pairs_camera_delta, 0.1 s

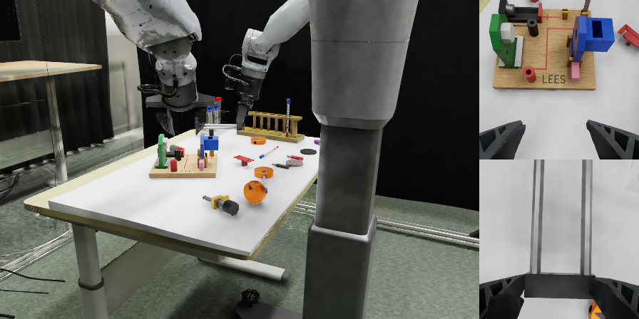R 7 -115 1293, -24 91 34, 14 -32 94, 54. L -130 -65 946, -1 67 75, 100 -2 3, 49. Camera 389, 0 -95 -32

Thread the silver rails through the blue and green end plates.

R: position x=-6 y=-14 z=-3 rotation rx=+0.3 ry=-0.3 rz=+1.0 grip=-41 | L: rotation rx=-0.1 ry=+0.0 rz=-0.1 grip=+1
